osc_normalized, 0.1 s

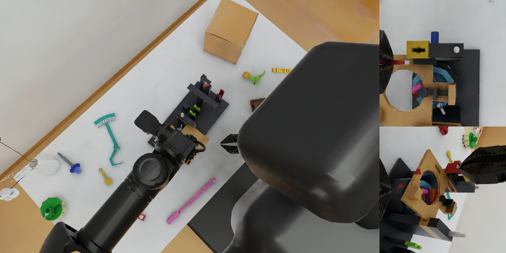R 145 -51 137, 67 61 -43, 68 -74 1, 4. L 223 81 188, 0 0 -100, 13 -99 0, 5. Camera 140 119 1049, 14 -14 -98, -70 -71 0

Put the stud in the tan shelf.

[0.005, -0.002, 0.004, 0.000, 0.000, 0.000, 0.92, -0.005, 0.001, -0.002, 0.000, 0.000, 0.000, 1.00]
